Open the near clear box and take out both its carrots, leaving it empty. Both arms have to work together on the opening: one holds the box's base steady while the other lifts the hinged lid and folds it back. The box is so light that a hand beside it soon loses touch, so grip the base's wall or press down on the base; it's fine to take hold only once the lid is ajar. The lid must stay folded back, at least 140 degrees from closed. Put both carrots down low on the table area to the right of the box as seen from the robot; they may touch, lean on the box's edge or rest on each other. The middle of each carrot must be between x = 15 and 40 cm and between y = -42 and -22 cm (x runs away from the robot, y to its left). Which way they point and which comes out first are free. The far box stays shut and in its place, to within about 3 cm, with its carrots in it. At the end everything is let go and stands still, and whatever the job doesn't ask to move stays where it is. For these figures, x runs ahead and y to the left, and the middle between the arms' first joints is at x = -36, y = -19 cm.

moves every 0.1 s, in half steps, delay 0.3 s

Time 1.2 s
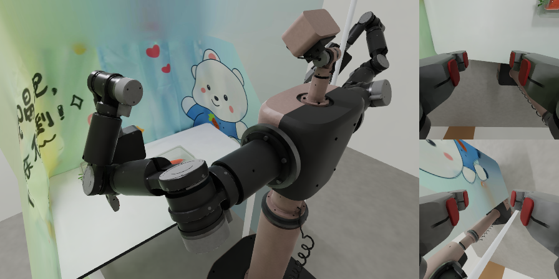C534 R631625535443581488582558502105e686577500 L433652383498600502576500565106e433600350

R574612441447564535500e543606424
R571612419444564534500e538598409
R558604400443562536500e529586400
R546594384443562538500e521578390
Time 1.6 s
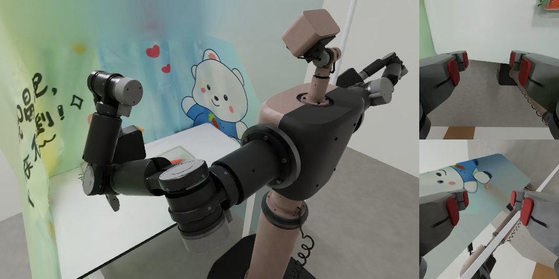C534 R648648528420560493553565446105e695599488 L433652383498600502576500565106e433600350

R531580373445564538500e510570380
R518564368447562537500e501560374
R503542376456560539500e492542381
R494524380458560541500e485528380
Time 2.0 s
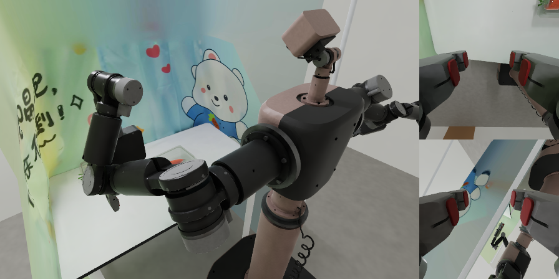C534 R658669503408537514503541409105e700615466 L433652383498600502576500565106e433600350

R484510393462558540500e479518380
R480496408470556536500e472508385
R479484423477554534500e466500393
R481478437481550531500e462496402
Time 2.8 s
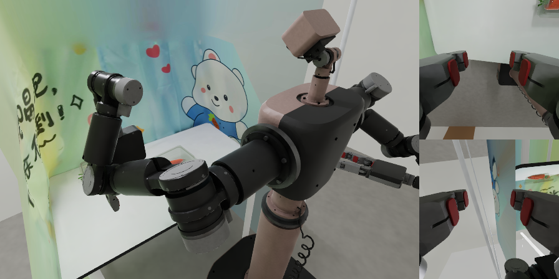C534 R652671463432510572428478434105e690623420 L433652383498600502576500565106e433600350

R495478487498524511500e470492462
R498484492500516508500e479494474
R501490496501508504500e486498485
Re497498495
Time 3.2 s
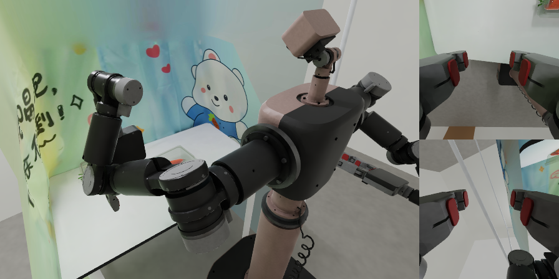C534 R650666459447506585419467452105e684621410 L433652383498600502576500565106e433600350

hold
hold
hold
hold
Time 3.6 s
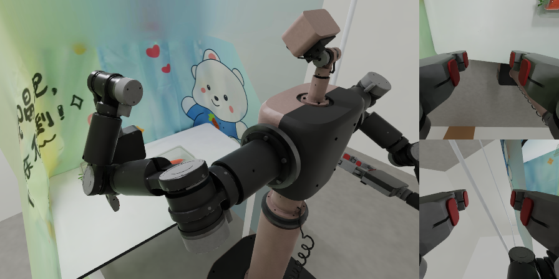C534 R650664458452504588417465457105e682621407 L433652383498600502576500565106e433600350

R465512510498498509496 L504504516502510501500
R430524519498494517500 L508506531505518503500
R403528517495490524493 L512508540507524502500e491492490
R386532513493488524490 L513510546507528504500e490490486
R377530503489486523496 L512512549508532506500
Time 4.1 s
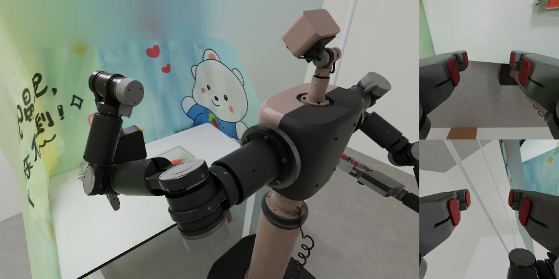C534 R643667460451502587420459456099e682622408 L433653385497600504580500560106e433600350

R371526494485486522488 L516512558509536504500
R371522486484486518494 L518514559509538504500
R370518482483484516490e493524522 L517514562510538506500
R370514480481484515488e496522526 L517514564512538505500
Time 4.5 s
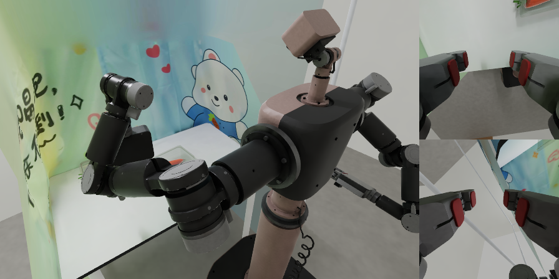C534 R621673460443500582431445453075e681627412 L436655395496599510591500542106e433600350

R368512482479484515500 L519514563511538503500
R370510490479486513513 L519516561509538504500
R367510495480486511500 L517516562510538506500
R367506503478486511513 L517514562510538506500
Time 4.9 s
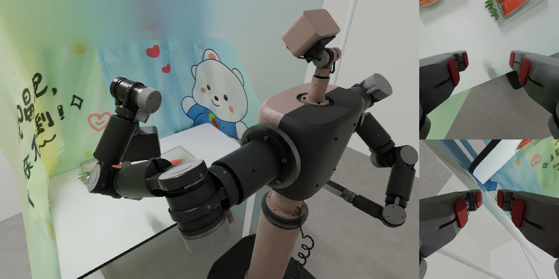C534 R589678456432505573446429455056e679632417 L440658411497598520599501510106e435603353

R369504511478486511500 L517514562510538506500
R368502517474486512507 L517514562510538506500
R367500520472484513500 L517514562509538504500
R370496525467486516500 L517514562509538504500
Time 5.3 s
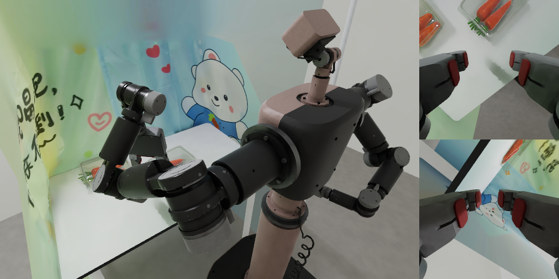C534 R560680455424510564457418462053e676636421 L444661424500596528598506481106e436605355

R368496526461486518508 L517514562512538505500
R380490521456490521500 L516514560512536505500
R391484518450492522500 L516514558509534504500
R412484511448494523505 L515512552507532504500
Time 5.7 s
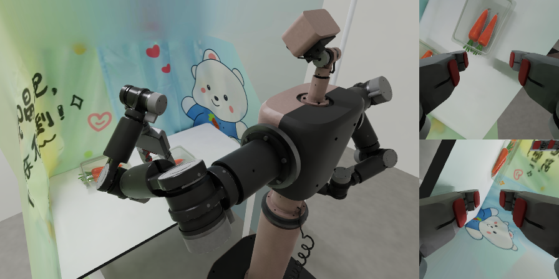C534 R535681458417516553468408477050e672642426 L448663436505594534590511457106e437606357

R432476508448496525500 L513510546507528502500
R451480503454496521506 L511508538507524502500
R466478504460498520500 L508506535505520503500
R478484503467498516500 L509504529505516503500
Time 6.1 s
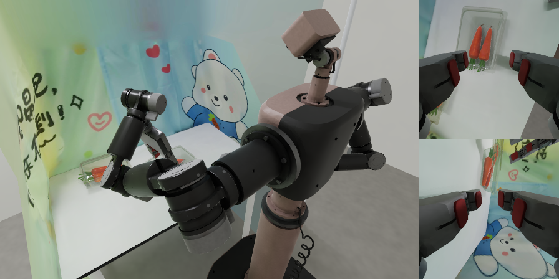C534 R514678460411519540484402512049e665646429 L451666448511592538576517437106e439606359

R486486501472496513508 L507504521504512501500
R494494501485498506500 L502504510502506500500
hold
R500500500500500500506
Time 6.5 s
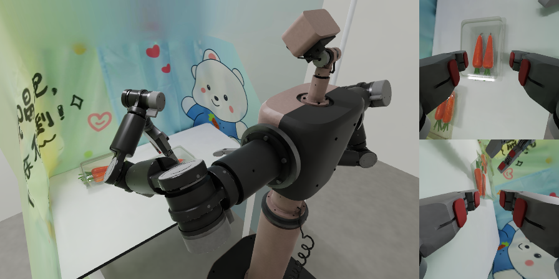C534 R507674460407517533497408540050e662649436 L453667455515590540566522428106e440604362

hold
R500502500502500500505
hold
hold
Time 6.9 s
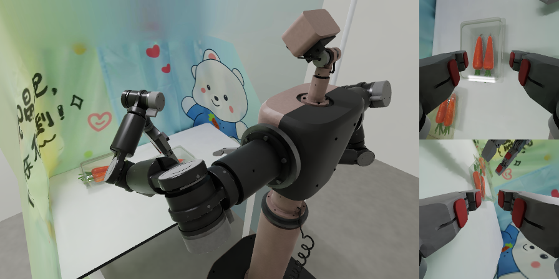C534 R507673460407517531498410543053e662650439 L453668455515590540565522427106e441604362

R500500500500500500507
hold
hold
R500500500500500500508
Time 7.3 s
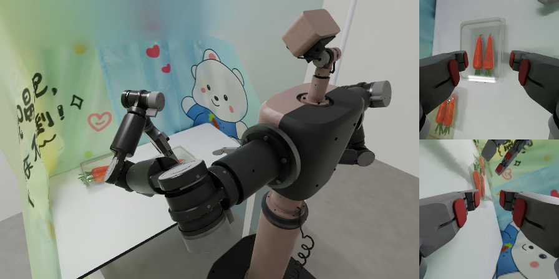C534 R507673460407517532498410543048e662650439 L453668455515590540565522427106e441604362

hold
hold
hold
hold
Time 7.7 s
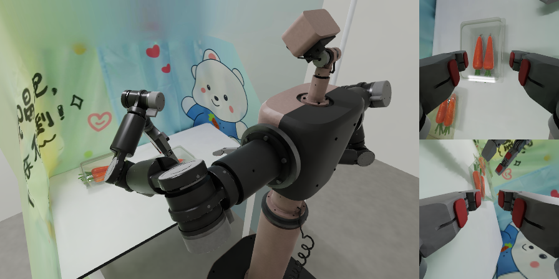C534 R507673460407517532498410543049e662650439 L453668455515590540565522427106e441604362

R500500500500500500505
hold
hold
R500500500500500500508
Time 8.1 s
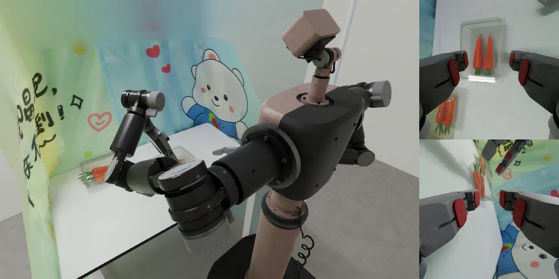C534 R507673460407517532498410543050e662650439 L453668455515590540565522427106e441604362

hold
hold
R500500500500500500506
hold
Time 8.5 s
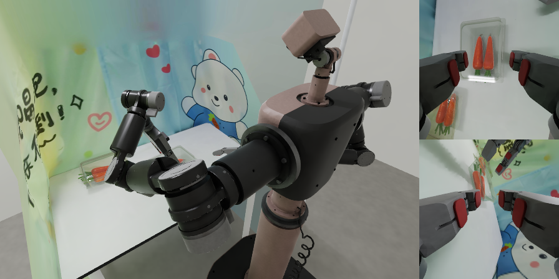C534 R507673460407517532498410543047e662650439 L453668455515590540565522427106e441604362

R500500500500500500505
hold
hold
R500500500500500500508
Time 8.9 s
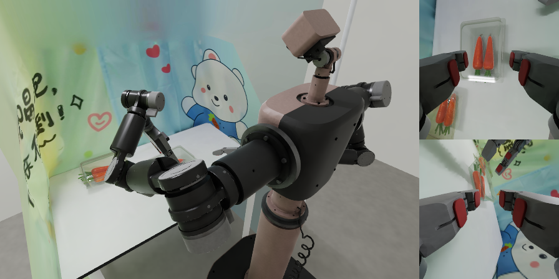C534 R507673460407517532498410543052e662650439 L453668455515590540565522427106e441604362

hold
hold
R500500500500500500506
hold
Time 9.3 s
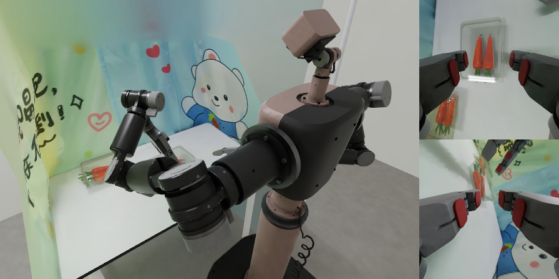C534 R507673460407517532498410543048e662650439 L453668455515590540565522427106e441604362

hold
hold
hold
R500500500500500500507
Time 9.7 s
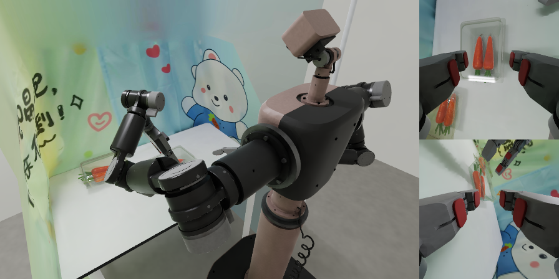C534 R507673460407517532498410543052e662650439 L453668455515590540565522427106e441604362

hold
hold
R500500500500500500507
hold
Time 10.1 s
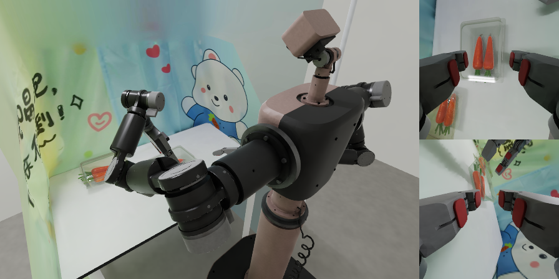C534 R507673460407517532498410543047e662650439 L453668455515590540565522427106e441604362

hold
hold
hold
R500502500500500500507
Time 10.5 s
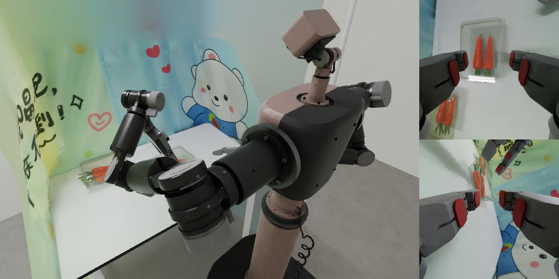C534 R507673460407517532498410543052e662650439 L453668455515590540565522427106e441604362

hold
hold
R500500500500500500507
hold
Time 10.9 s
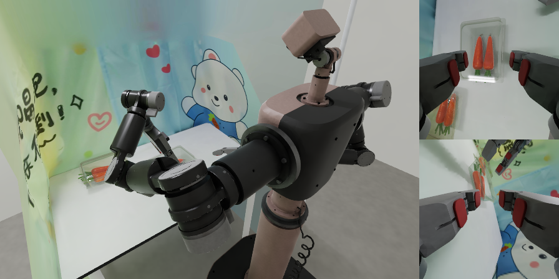C534 R507673460407517531498409542048e662650439 L453668455515590540565522427106e441604362

hold
hold
hold
R500500500500500500508
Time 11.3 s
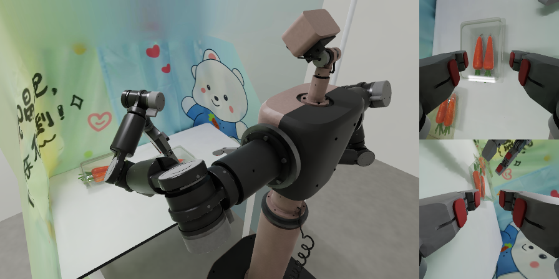C534 R507673460407517531498409542052e662650439 L453668455515590540565522427106e441604362

hold
hold
R500500500500500500505
hold
